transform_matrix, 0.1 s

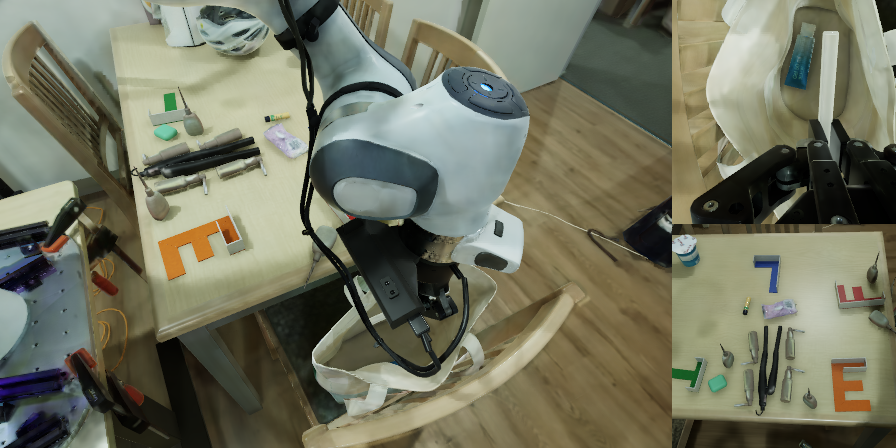R 573 -272 95, -1 -1 -100, 9 100 -1, 9. Camera 353 -426 584, 31 54 -78, 87 -50 0
matrix: -0.996 0.092 -0.010 0.573 0.092 0.996 -0.008 -0.272 0.009 -0.009 -1.000 0.095; gripper: 0.009

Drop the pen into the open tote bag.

matrix: -0.998 0.064 -0.008 0.581 0.064 0.998 -0.002 -0.282 0.007 -0.002 -1.000 0.072; gripper: 0.000
